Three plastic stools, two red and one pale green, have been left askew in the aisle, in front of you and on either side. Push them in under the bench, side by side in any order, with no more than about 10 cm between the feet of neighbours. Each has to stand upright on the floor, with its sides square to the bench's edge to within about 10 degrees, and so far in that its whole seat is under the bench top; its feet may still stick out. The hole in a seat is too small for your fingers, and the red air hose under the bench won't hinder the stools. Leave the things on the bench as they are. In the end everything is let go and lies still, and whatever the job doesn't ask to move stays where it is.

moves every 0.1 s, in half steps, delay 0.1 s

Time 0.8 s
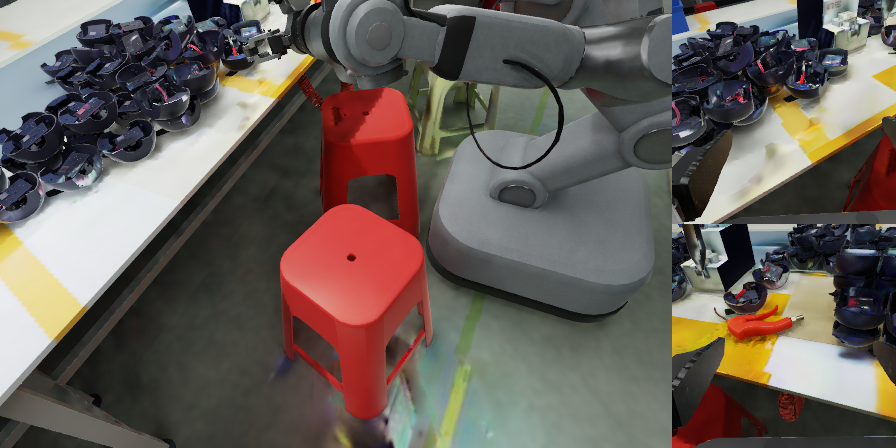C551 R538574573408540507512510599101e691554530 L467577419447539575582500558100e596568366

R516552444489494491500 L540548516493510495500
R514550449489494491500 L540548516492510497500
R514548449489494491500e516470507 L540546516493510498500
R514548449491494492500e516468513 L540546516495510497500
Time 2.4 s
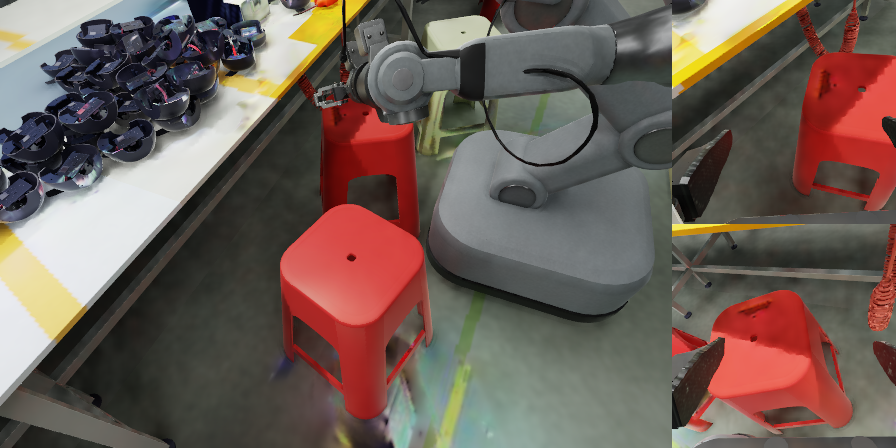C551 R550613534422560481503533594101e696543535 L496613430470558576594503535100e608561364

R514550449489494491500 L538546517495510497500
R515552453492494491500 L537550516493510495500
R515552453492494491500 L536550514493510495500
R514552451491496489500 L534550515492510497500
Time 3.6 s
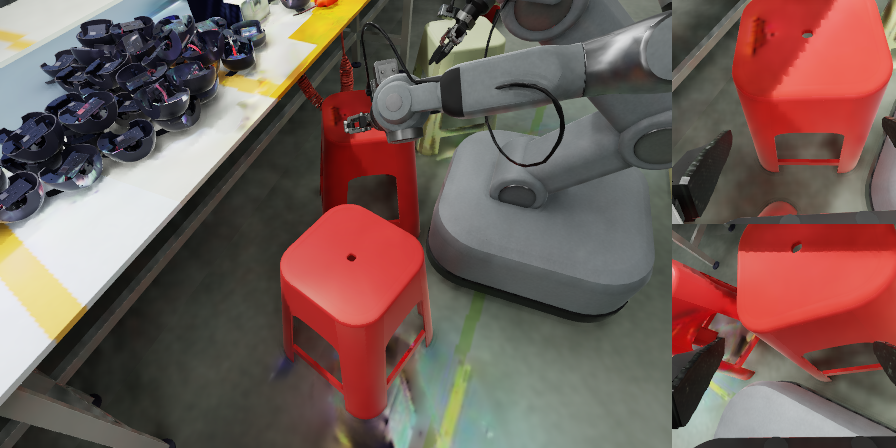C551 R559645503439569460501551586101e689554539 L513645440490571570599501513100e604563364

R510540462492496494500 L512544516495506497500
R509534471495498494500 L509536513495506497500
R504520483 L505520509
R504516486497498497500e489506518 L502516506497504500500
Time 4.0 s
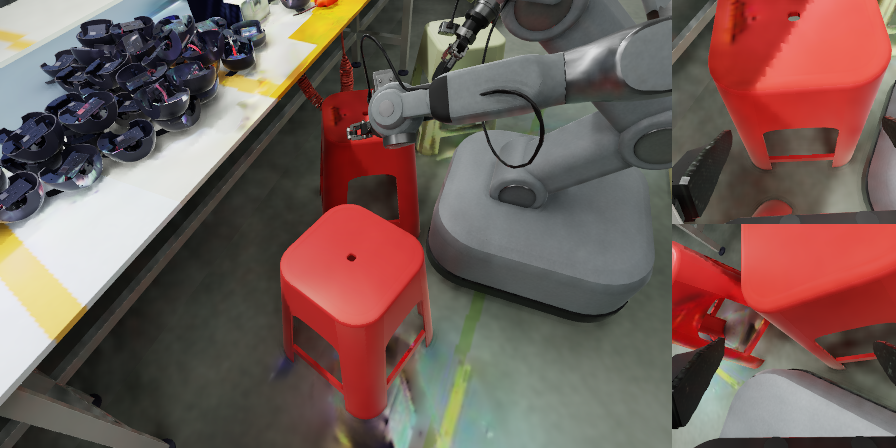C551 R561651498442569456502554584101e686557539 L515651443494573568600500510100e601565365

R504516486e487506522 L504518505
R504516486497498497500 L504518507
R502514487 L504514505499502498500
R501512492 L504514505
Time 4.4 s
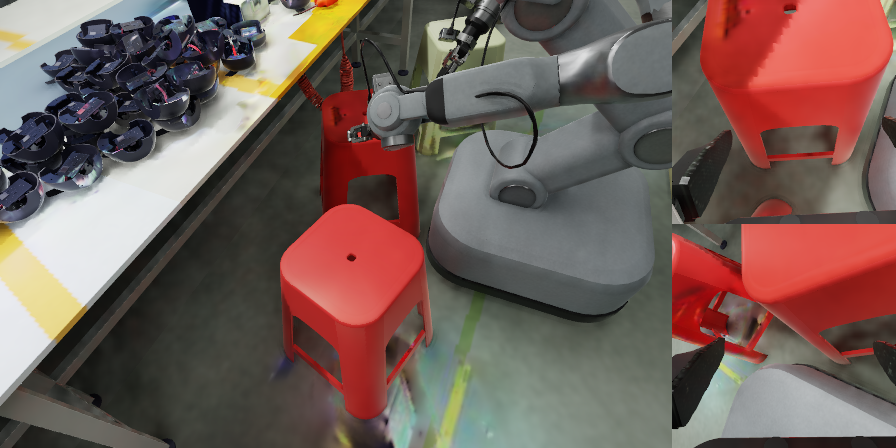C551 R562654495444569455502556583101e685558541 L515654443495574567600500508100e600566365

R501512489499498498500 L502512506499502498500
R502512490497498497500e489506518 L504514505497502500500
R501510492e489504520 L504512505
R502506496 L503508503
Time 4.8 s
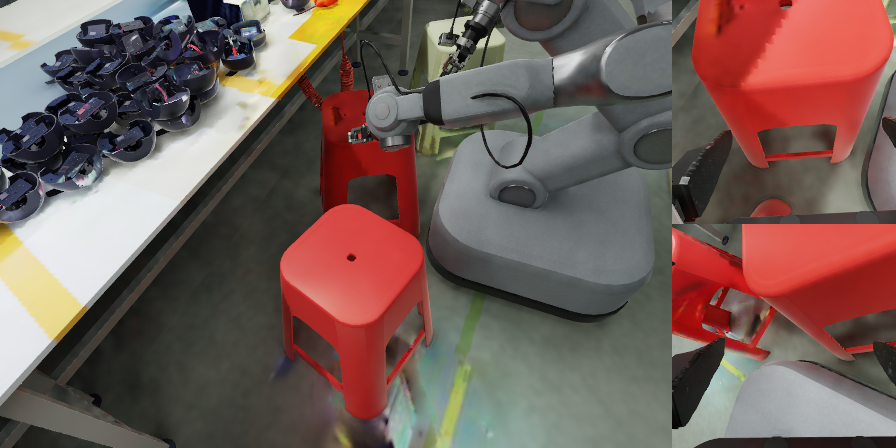C551 R562656493446570453502557582101e683559542 L516657444496575566600500507100e599567365

Le492500497
hold
hold
hold
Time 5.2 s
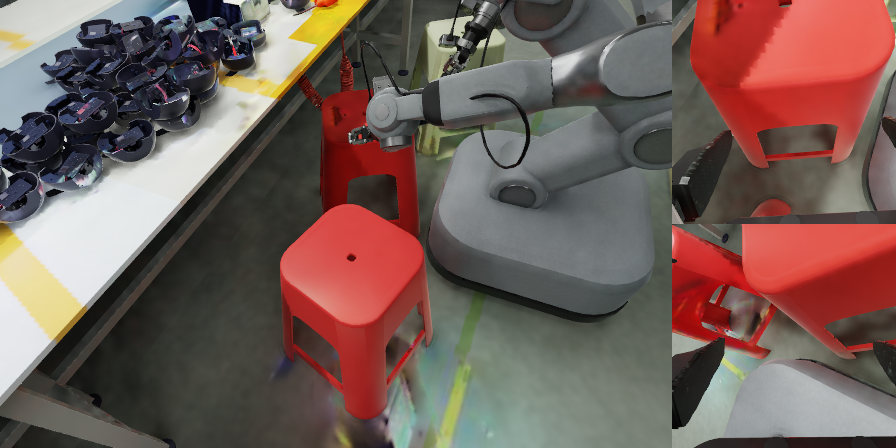C551 R563657492446570453502557582101e683559543 L516657445496575566600500506100e598567365

hold
R498504501 L500524506
R498508501 L498548510
R497516500 L499562514
R496520498 L499562514
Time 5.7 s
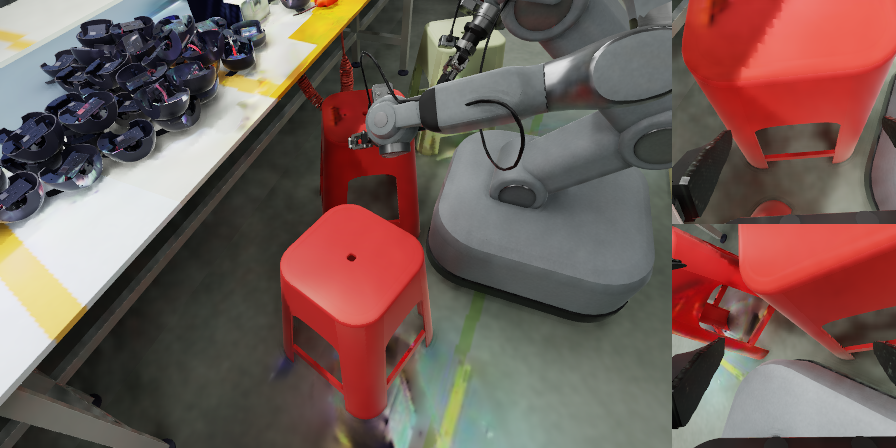C551 R562658493446570453502557582101e682560543 L516665446496575566600500506100e596570368

R493528498e481516508 L497562515
R493534498e479518510 L497562515
R494540500 L497560518
R493542501500498500500 L497558521
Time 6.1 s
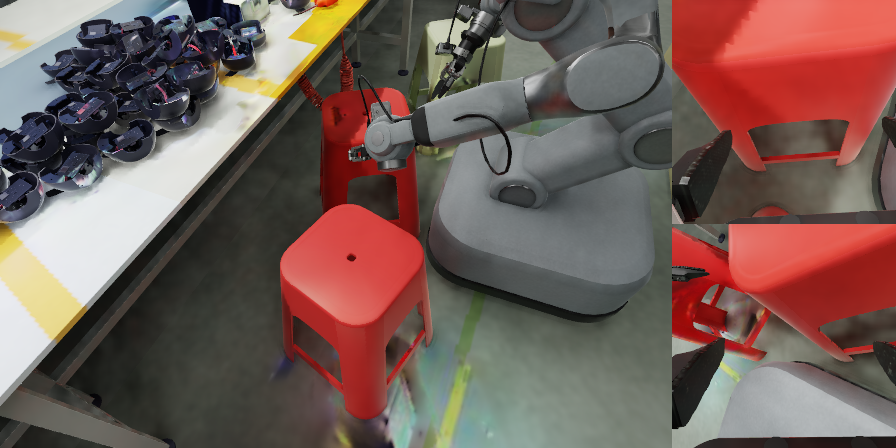C551 R561663493446570453502557582101e679563544 L515675448496575566600500506100e593574372

R489544499 L497550534
R490546501 L498544544
R490546498 L496530551
R490546498 L496520551
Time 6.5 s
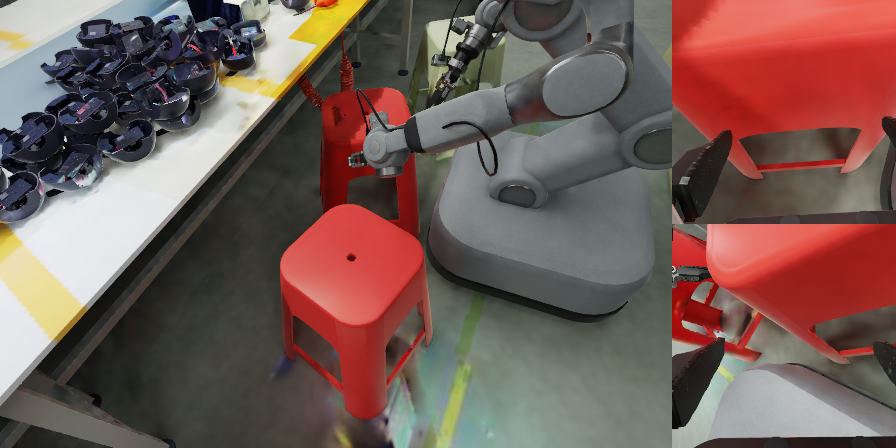C551 R559673492446569453501557582101e674568543 L515685456496575566600500507100e589579379

R482544513499502498500 L491510550
R478542527500504497500 L485504550502504499500
R473538542502508499500 L480498557502508499500
R471534546500508500500 L478496564500510500500
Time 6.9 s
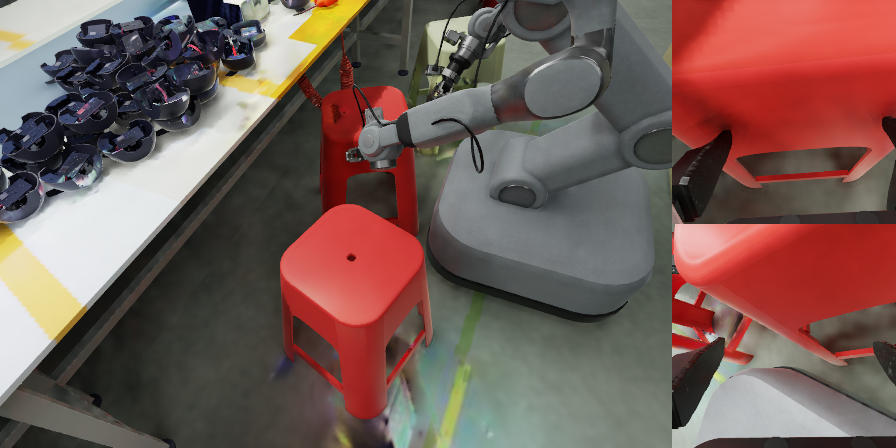C551 R555681497445570454504557582101e669573542 L512687465498576565600499504100e585583385

R471530549500508500500 L481496569501510502500
R468524551501510502500 L482496571503510500500
R465514546500510500500 L484496564503510500500
R466510543500508500500 L486496560501508502500
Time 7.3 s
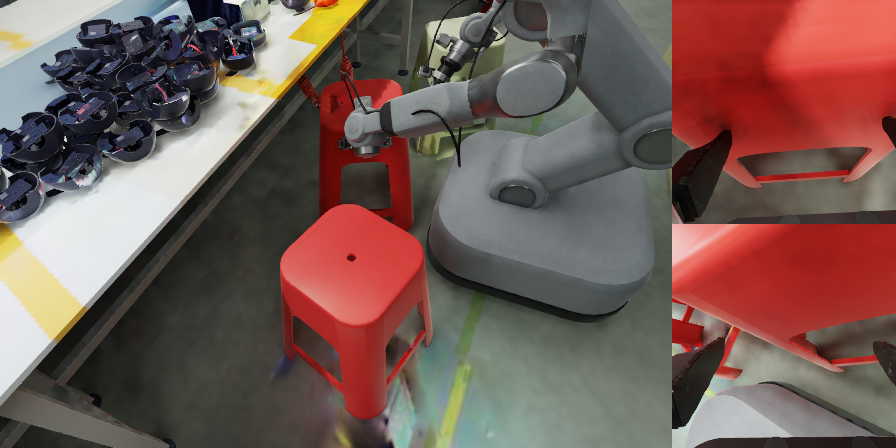C551 R549686506442570458509557582101e664576542 L508687477502575566600499498100e578586391

R463504537500506500500 L489498549500506500500
R464502531500506500500 L492498543502506499500e468504512
R454500511500506500500 L494480502500502500500e487492479
R445500494500508500500 L497462463500498500500
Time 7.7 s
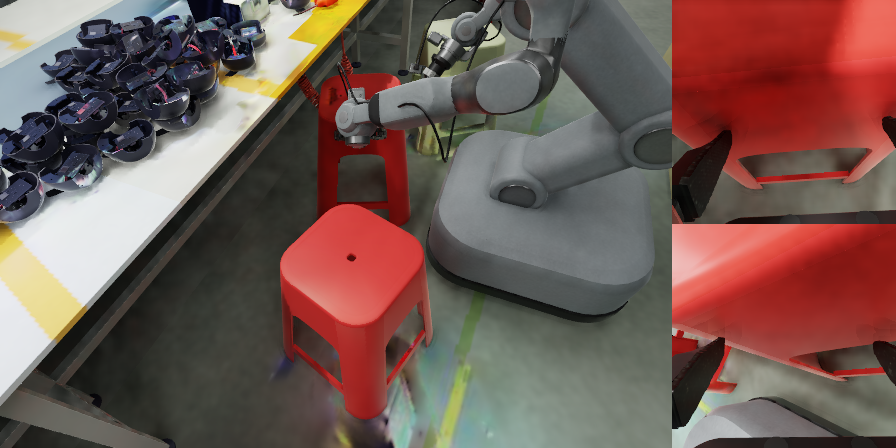C551 R542687512441570460513557581101e660579541 L506685484504575566600499495101e574587392

R457498490500506500500e481518472 L500468460
R460496490501506502500 L500468460498496501500
R459498493503508500500 L503456455500494500500
R451496489503508500500 L501450443498492501500
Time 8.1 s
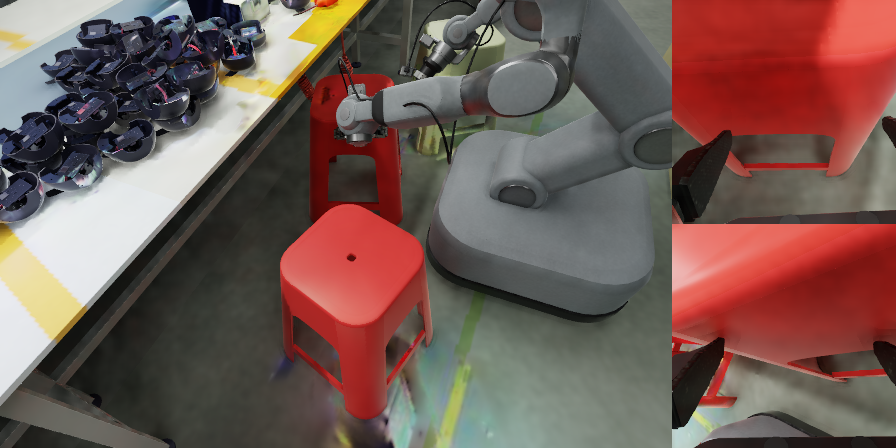C551 R534687509439571464517556581101e656582536 L507678475503575566600499498101e577583385

R450494491504508502500 L503452442498490501500
R451496492504508502500 L506448445500490500500
R452496491504508502500 L507450444499490498500
R451496492506506500500 L504450444497488500500
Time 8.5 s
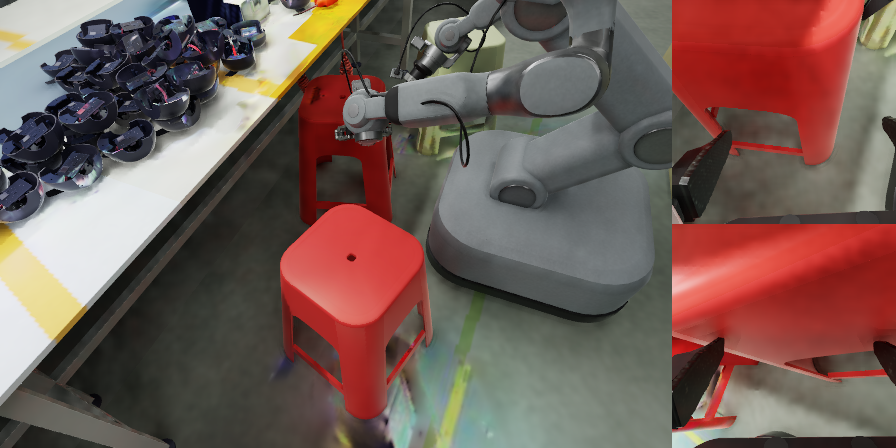C551 R525687508437572470522554582101e651585532 L508669464498576565600498505101e585578376

R450496491506506500500e468512493 L507450444498488501500
R450496491504508499500e467512499 L507450444498488501500
R442496491506508500500 L507454441498488501500
R433496489508510501500 L507454441498488501500
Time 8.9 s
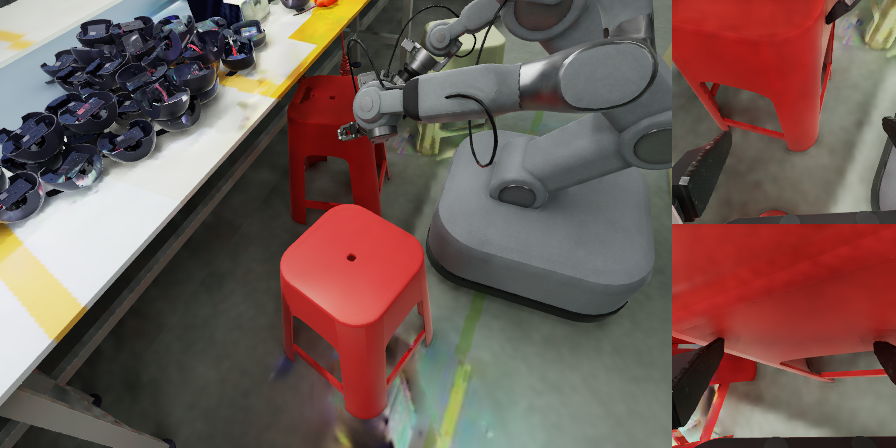C551 R517687507437573475526550582101e646587529 L509661454493577564599498513101e592573370

R427496492508510501500 L511464436497488500500
R426494490507510499500e441514487 L511470433497488500500
R428496496507512499500e439512497 L512482431497488500500
R426494497507510499500 L514488430497488500500
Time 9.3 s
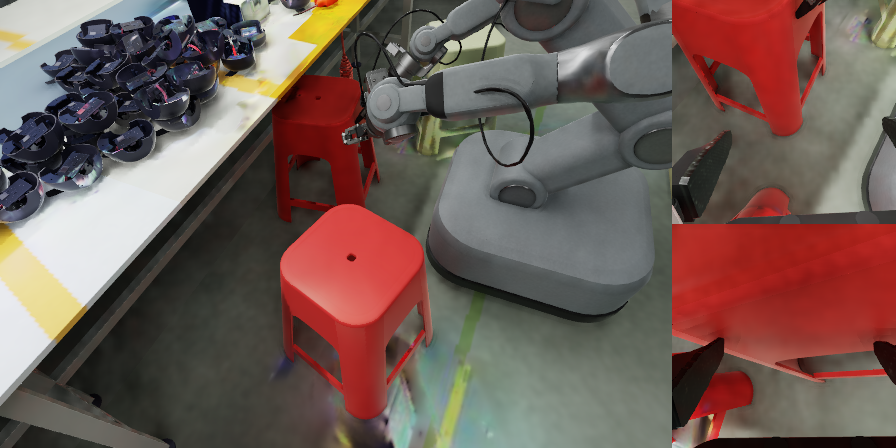C551 R504687506436575484533545583102e636590525 L511654441488578562598498521101e601566365

R455496497504506499500 L509494455500494500500
R459496498503506500500 L509496461500494500500
R460500503504506499500e458502512 L510498460499492498500
R455498499503506500500e452502520 L512500456497492500500
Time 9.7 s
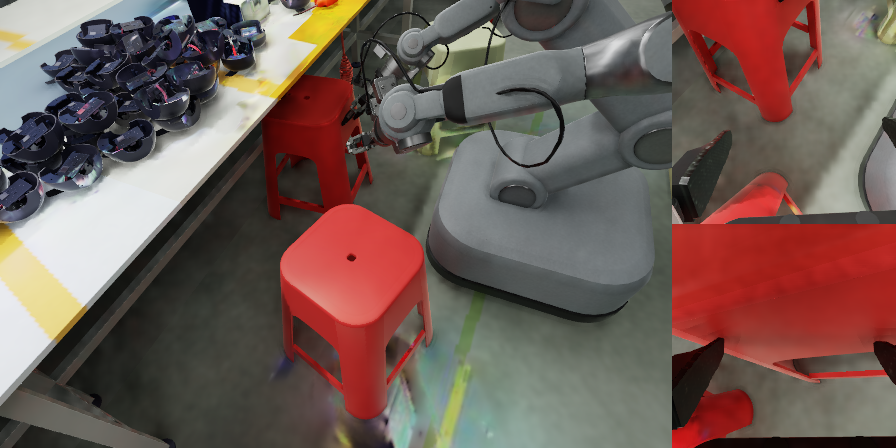C551 R494687504437577491539542582102e626592523 L513653431485578560596497528101e606561363

R469494503 L505500475
R479498503503504500500 L504498480500496500500
R479500500 L504498480
R475496498500504500500e470498520 L506500476500496500500
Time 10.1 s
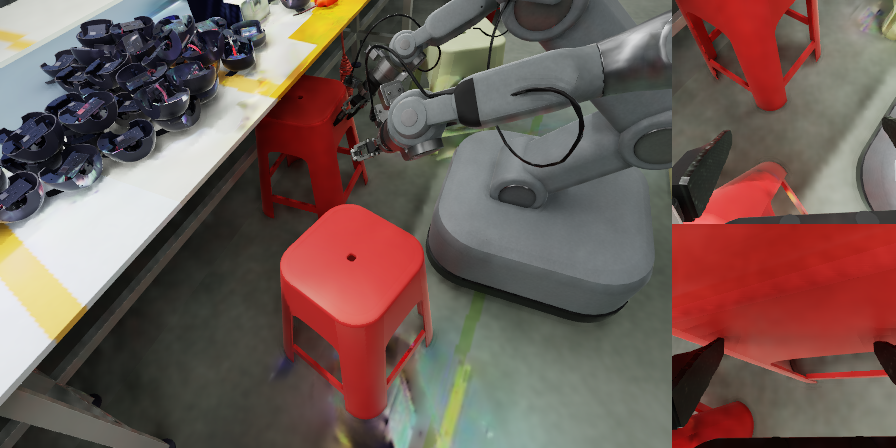C551 R489687505437577493541541582102e620592526 L514653426483578560595498530101e609559363

R477496504e472496532 L504500480
R480496504 L504502483
R483498504501502502500 L504500483499496498500
R483498502 L506500482
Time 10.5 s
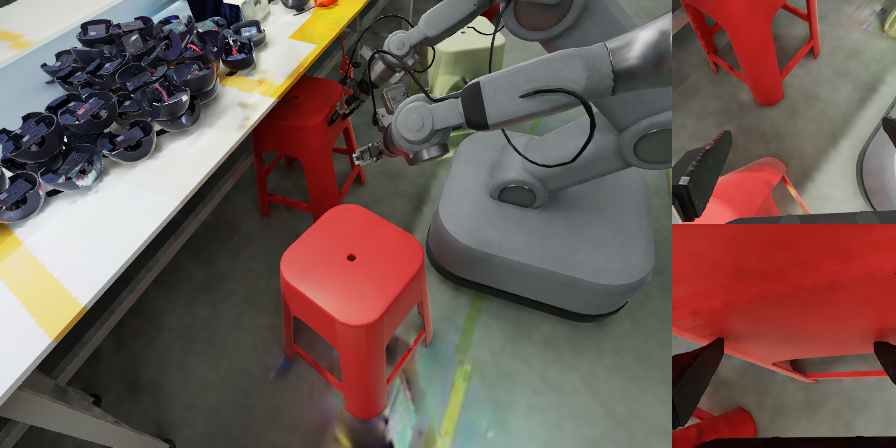C551 R485687505436577494542541581102e616592528 L515653423482578559595498532101e611558363

R483498502500504500500e476496518 L504500486
R487496503e481496521 L502500493
R493496504
R497498503
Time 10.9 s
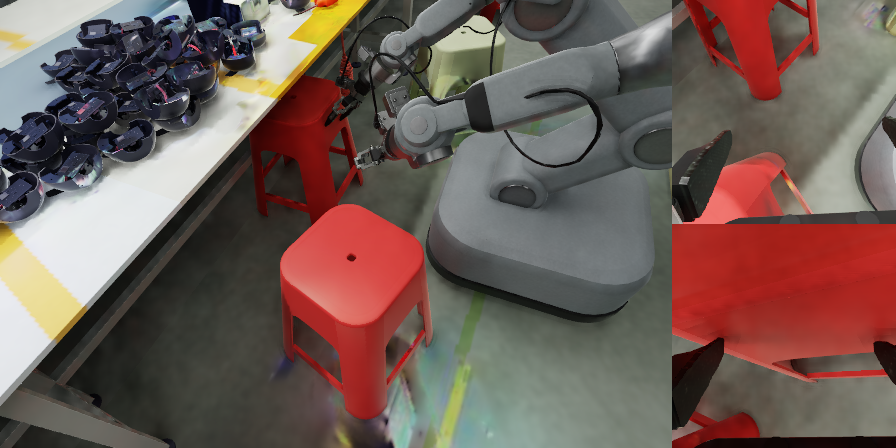C551 R483687505436577495543541580102e614591530 L515653421482579559594498533101e612557362

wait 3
R519480494 L506500476500494500500
R541460486 L511500454500490500500
R538464480 L510502457497492500500
R538460483e542494527 L509502461497494500500
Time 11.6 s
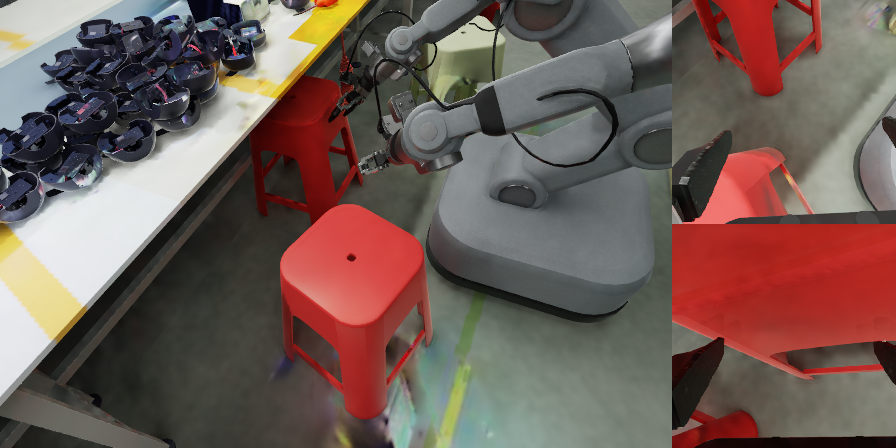C551 R489682504436577496544540580102e620591533 L517653415479579558593497537101e615555363

R546452492e548490538 L507500459500494500500
R553444494 L509500452499492498500
R553442491 L511502451497492500500
R554442498 L511500454497492500500
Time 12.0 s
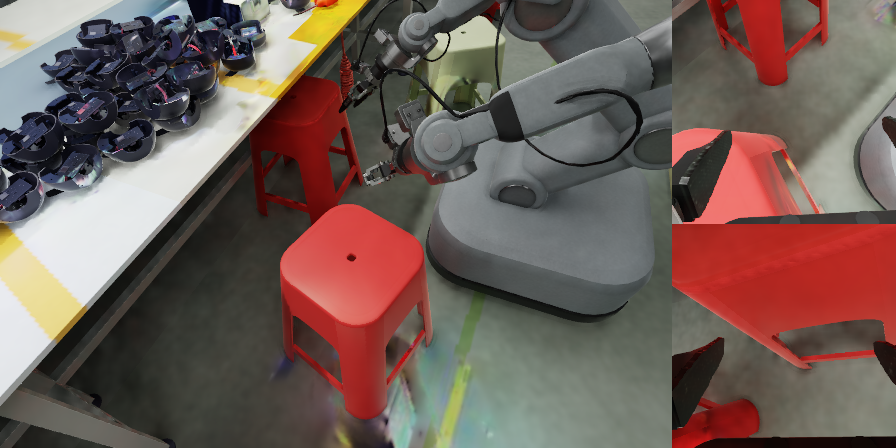C551 R498673505436577497544540581102e630589538 L519653407477579556591498541101e617552362

R552444508 L512502453499492498500
R531464502 L506500471
R531464502 L508502469500494500500
R545458509 L508500464500494500500
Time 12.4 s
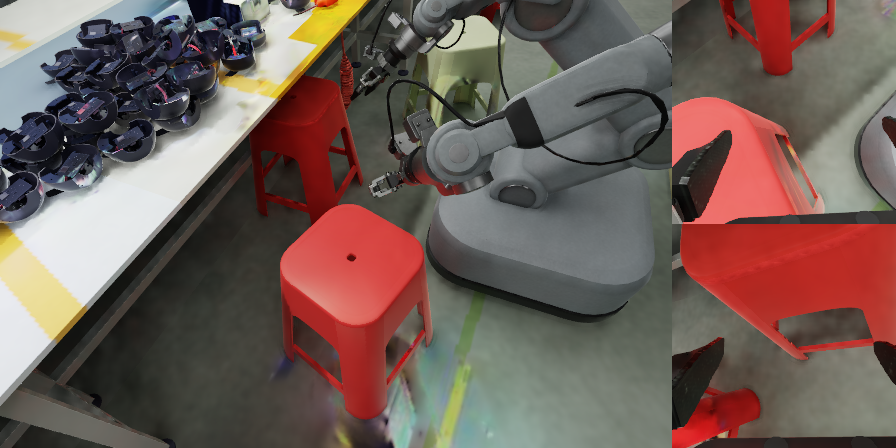C551 R506664507436577496544540580102e640586543 L520653400474579555589498545101e620550362

R554448517 L512502453499492498500
R531466505 L506502471
R532470507 L510502462497494500500
R548470516500498500500 L514500446497490500500
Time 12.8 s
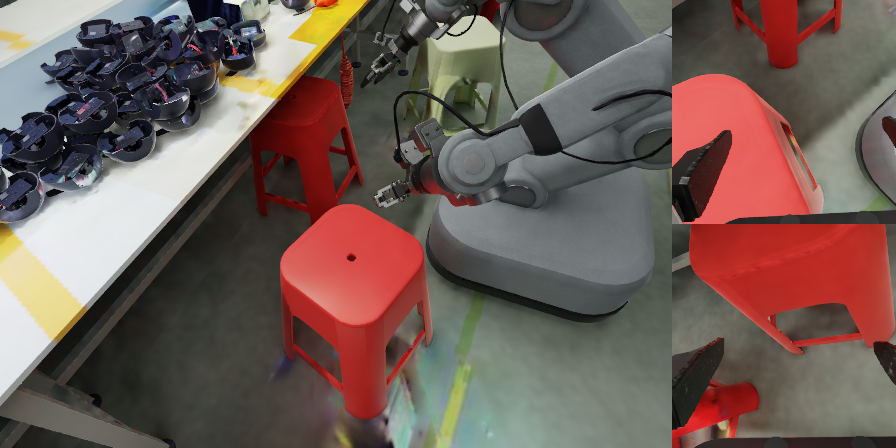C551 R513658510436577496544540580102e647582547 L522653393473580554588498548101e621549363

R560472530500496497500 L518502429499488498500
R559478531500496497500 L517502428499488498500
R557484535502496499500 L514502427497488500500
R560492536500494497500 L517502430497488500500
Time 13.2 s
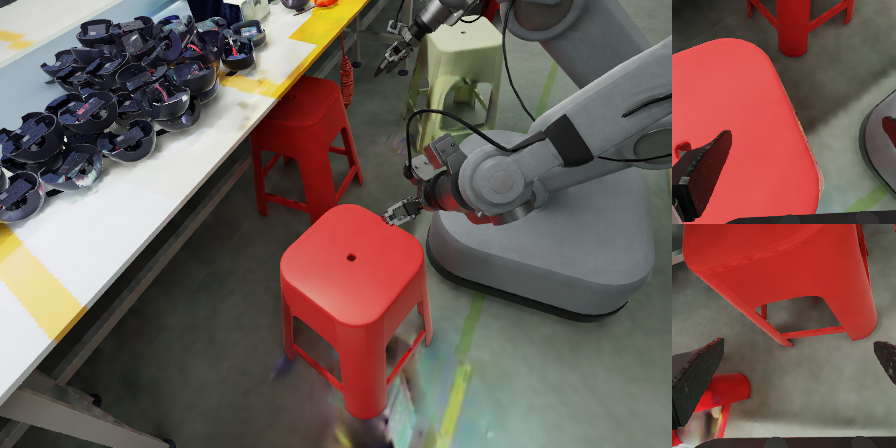C551 R525653518437578496542539582102e657574555 L525653379468580550583498555101e624546363

R560496539502494496500 L518502429497488497500
R558496543502496496500e545452527 L518502429497488497500
R558498537502496496500e542452524 L515504429497488500500
R560500539502494496500 L517504430497488500500
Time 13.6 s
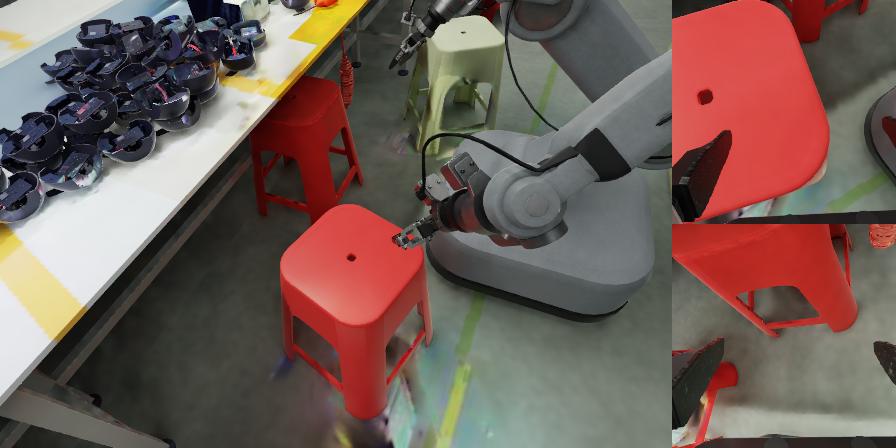C551 R537653526440580495541536584102e665564562 L528653365465581547579498562101e625545362

R560500539502494496500 L518506429499488498500
R559498541502494496500 L518508429499488498500
R561498540503494495500 L515510426499488498500
R561500543503492495500 L514512427499488498500
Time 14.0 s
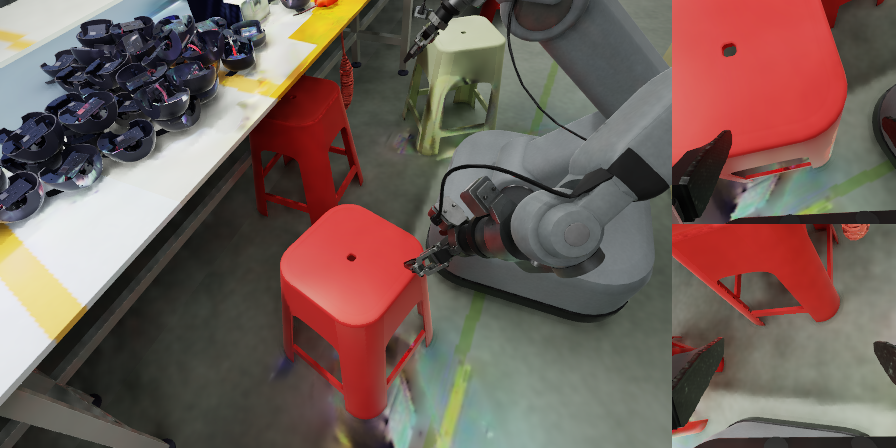C551 R549653536442581494538533586102e670552570 L532654352462582543573498568101e624544362

R558500537502492493500 L512512431497488500500
R559500541503492492500e515436529 L513512439497490500500
R560498539503490495500e512434529 L511512443499490498500
R560500539505490493500 L508510445499490498500
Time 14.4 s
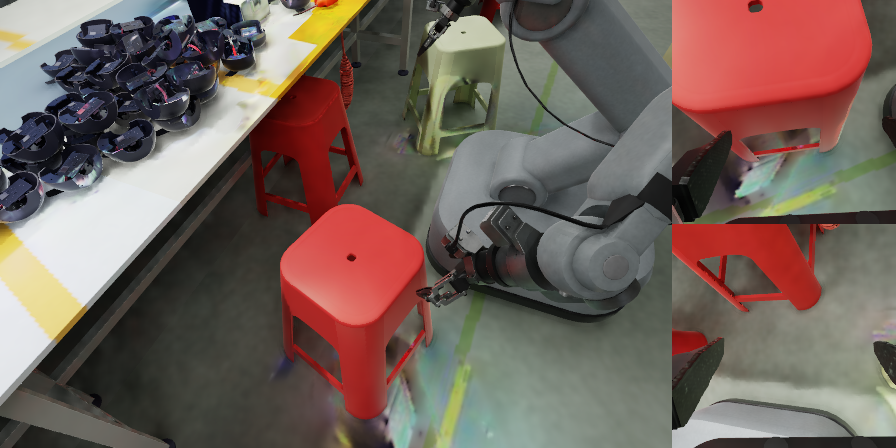C551 R560653544446584492534530589102e672538578 L535657339459582539568498573100e622545361

R562502542503490492500 L504508459498494501500
R562502542503490492500 L504506470498496501500
R562504544505492490500 L502504477
R562504542503492492500 L500502487500498500500
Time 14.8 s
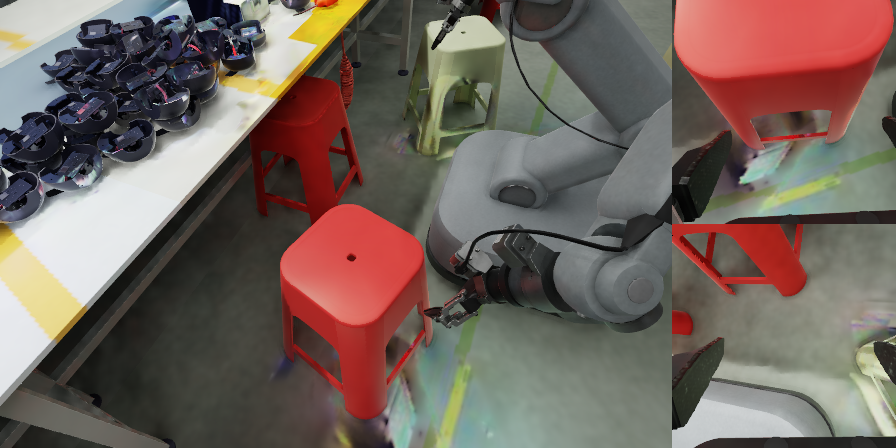C551 R571653553450586492529525592102e669524586 L537658333458583537565499576100e620546360

R562502542503490492500 L496500493
R565506542505490490500 L497500497
R564504540503490492500 L496500498
R566504540503490492500 L496500501
